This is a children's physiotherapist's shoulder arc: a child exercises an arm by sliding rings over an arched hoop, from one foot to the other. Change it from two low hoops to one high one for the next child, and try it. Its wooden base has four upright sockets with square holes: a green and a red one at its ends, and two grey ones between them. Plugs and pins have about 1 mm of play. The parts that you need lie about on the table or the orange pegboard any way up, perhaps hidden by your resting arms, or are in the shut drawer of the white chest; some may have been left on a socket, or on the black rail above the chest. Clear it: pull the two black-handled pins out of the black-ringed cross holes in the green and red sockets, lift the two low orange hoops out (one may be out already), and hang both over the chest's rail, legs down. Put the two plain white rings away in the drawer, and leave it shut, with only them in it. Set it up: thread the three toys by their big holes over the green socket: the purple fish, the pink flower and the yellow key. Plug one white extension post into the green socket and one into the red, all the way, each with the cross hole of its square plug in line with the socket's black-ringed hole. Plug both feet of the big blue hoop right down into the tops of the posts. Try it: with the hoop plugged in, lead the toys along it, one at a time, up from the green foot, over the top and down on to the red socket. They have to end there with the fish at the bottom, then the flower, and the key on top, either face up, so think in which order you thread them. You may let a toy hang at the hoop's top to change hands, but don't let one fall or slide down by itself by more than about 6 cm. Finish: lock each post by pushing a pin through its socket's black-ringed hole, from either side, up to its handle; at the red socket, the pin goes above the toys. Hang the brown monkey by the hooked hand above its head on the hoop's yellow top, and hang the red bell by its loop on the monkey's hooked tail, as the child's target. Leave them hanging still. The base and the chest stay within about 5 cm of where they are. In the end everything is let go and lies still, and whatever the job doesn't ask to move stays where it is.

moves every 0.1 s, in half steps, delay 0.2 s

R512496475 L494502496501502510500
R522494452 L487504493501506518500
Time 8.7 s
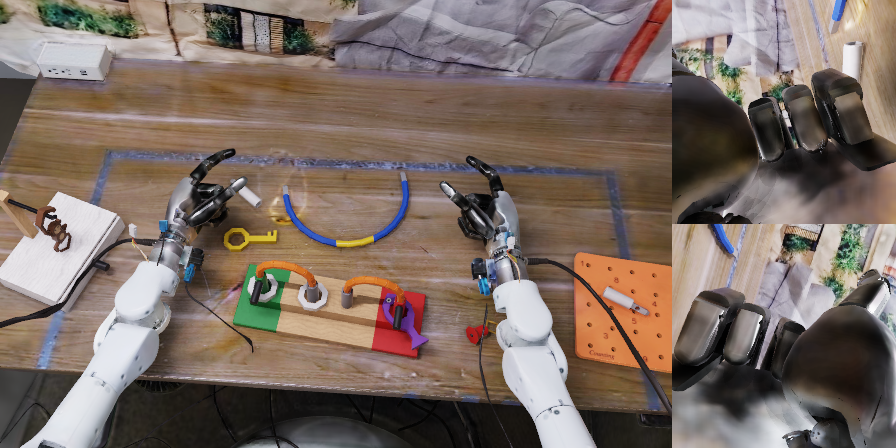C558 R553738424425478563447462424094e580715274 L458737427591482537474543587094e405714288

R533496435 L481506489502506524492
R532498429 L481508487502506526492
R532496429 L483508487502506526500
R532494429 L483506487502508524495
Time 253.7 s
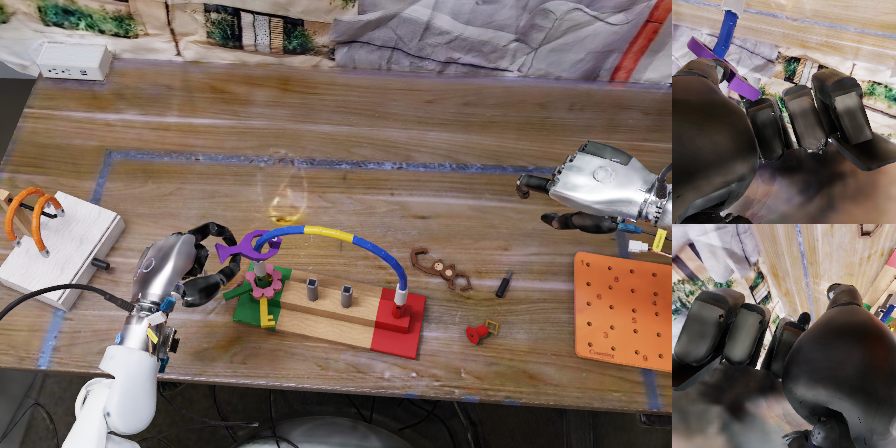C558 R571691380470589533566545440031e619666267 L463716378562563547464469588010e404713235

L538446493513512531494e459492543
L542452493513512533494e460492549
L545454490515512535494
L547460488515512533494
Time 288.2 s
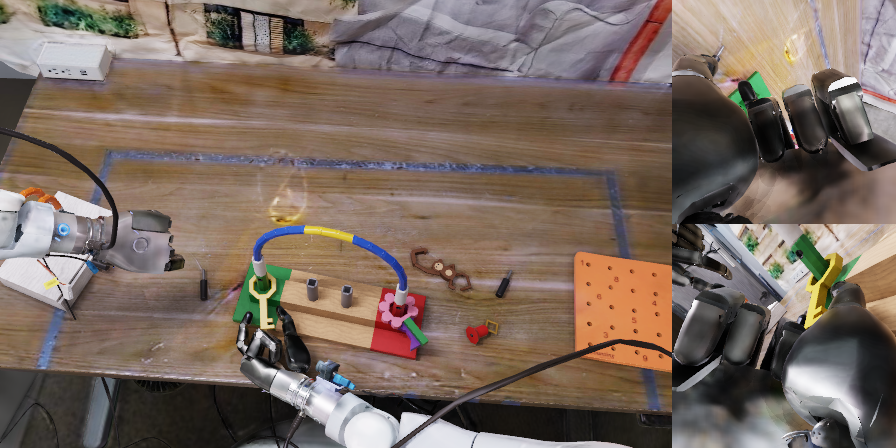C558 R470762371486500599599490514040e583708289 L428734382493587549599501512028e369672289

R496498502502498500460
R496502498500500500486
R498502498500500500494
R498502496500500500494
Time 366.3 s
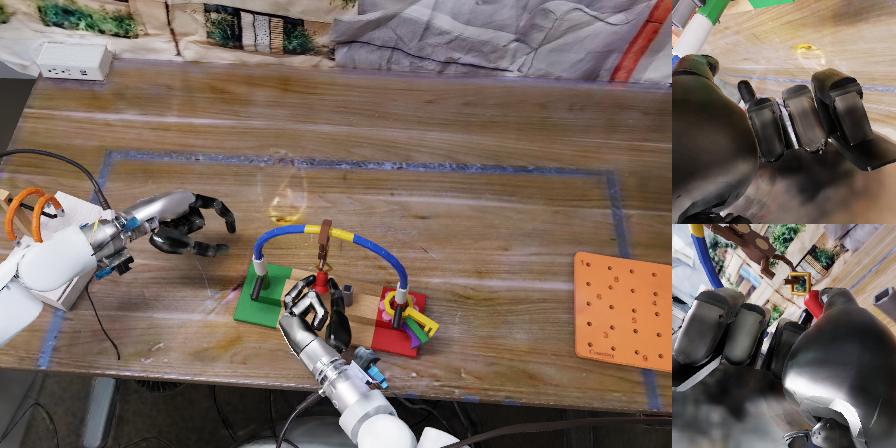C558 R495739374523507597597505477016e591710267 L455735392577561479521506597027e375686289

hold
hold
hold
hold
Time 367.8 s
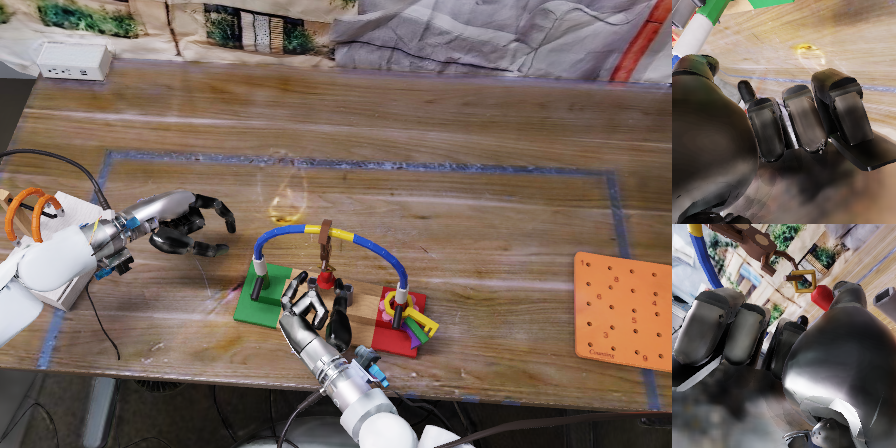C558 R495738374522506597597505477043e592709268 L455735392577561479521506597027e375686289

R491500467e508492505
R487498463
R486496451
R489496443
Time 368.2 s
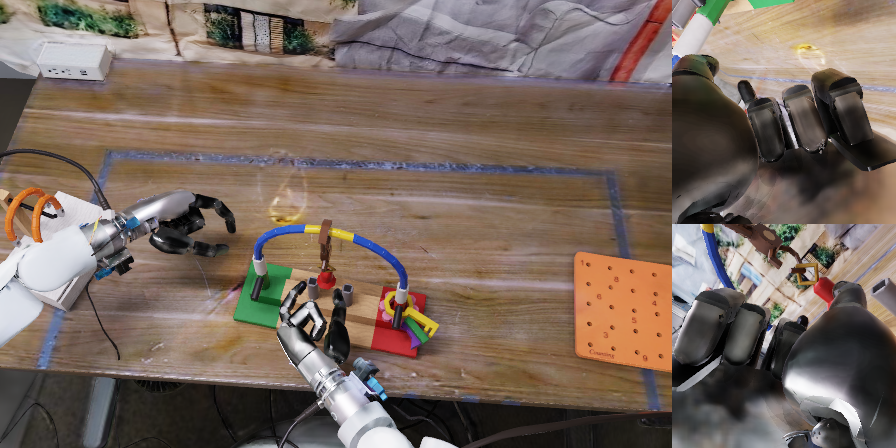C558 R493738368522506597597505477043e593708267 L455735392577561479521506597027e375686289

R503492438e521484488
R515486439e531474491
R511488465
R514486473
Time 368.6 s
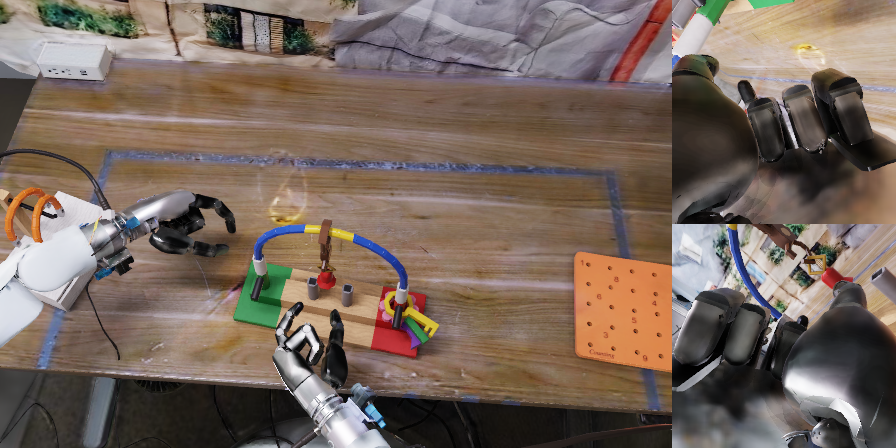C558 R495736357523507597597505477043e596707264 L455735392577561479521506597027e375686289

R522482476
R526482474
R520486476e522474502
R511490485e515482509
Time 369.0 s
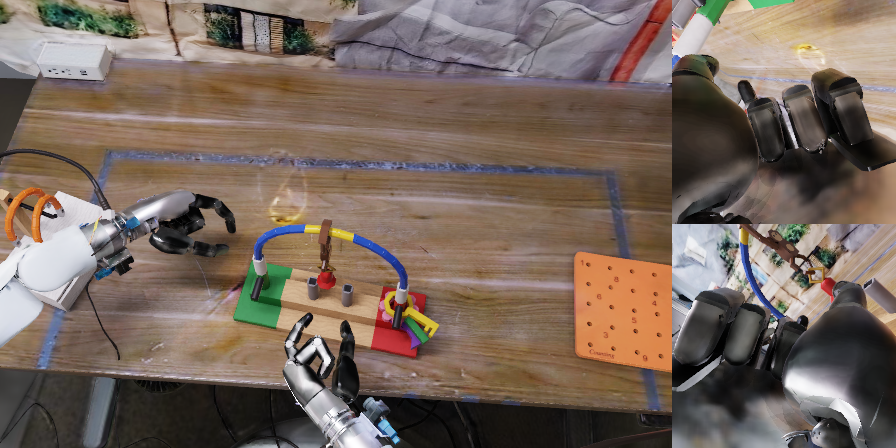C558 R498734353522507597597505477043e601702263 L455735392577561479521506597027e375686289

R507492487
R509492489
R511492489
R509492489
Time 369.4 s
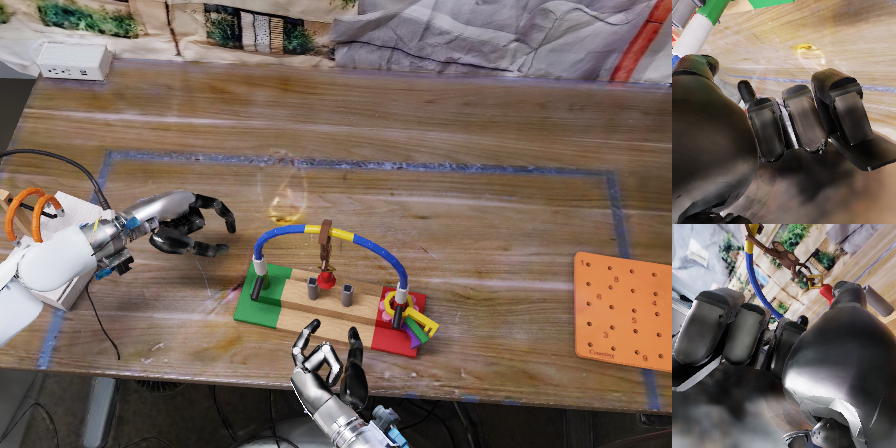C558 R501732350522507597597505478043e604699263 L455735392577561479521506597027e375686289

R509492487
R509492487
R505496492e507490509
R502498496e503494512
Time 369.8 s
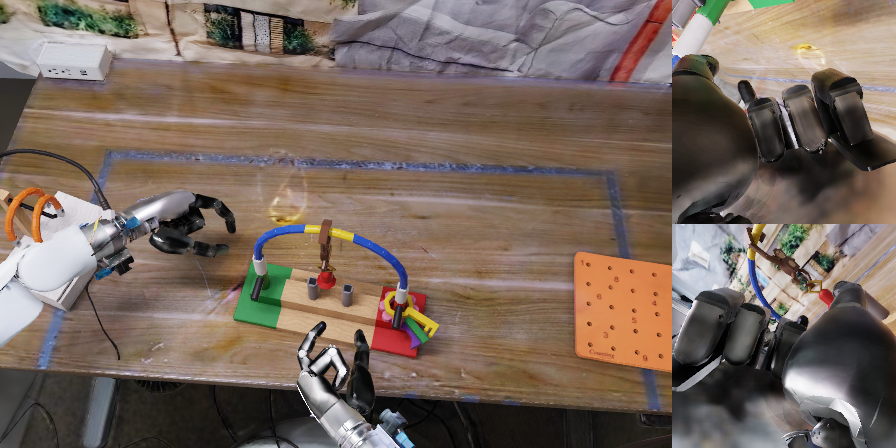C558 R503731348522507597597505478043e606697262 L455735392577561479521506597027e375686289

hold
hold
hold
hold
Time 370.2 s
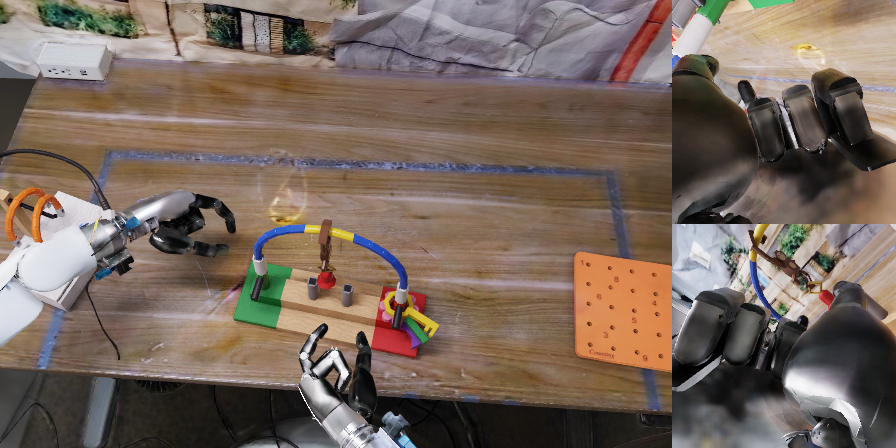C558 R503730348522506597597505478043e607695263 L455735392577561479521506597027e374686289

L493468507500500500506
L485436515500500500506
L480414524502500500509
L480412524502500502507
L482416522502500502509
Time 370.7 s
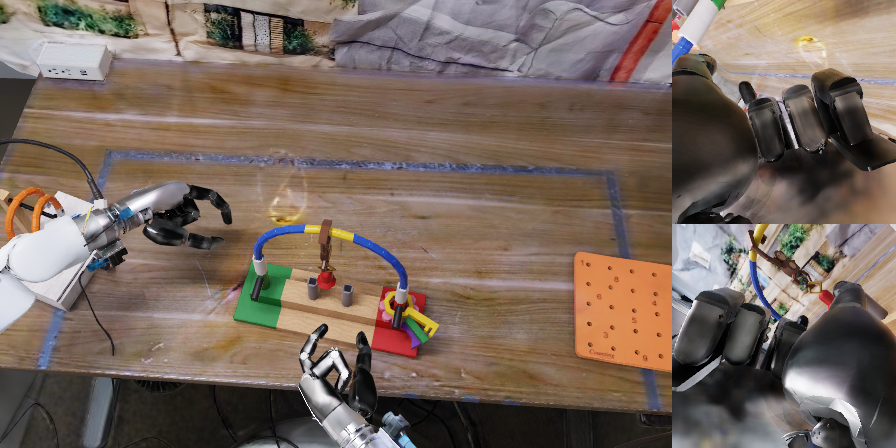C558 R503730348522507597597505478043e607695263 L453726394577560479521507597034e373682290

L482416522502500502507
L482416520500500500509e496486504
L482416520500500500507e498492506
L489442515
